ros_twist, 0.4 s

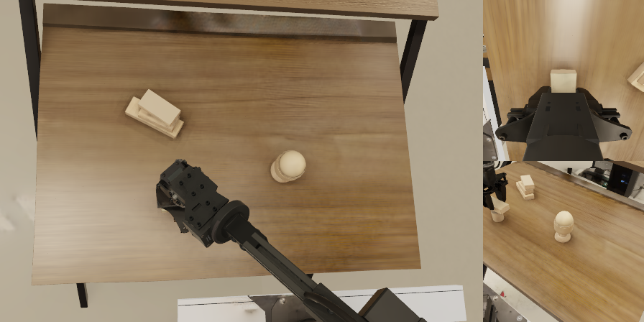R 238 194 58, 0 0 -100, 100 4 0, 30. Camera 157 245 777, 18 -20 -96, -7 -98 19

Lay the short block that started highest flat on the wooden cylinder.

twist: {linear: {x: 0.000, y: 0.001, z: 0.000}, angular: {x: 0.01, y: 0.01, z: -0.01}}
gripper: {position: 0.023}
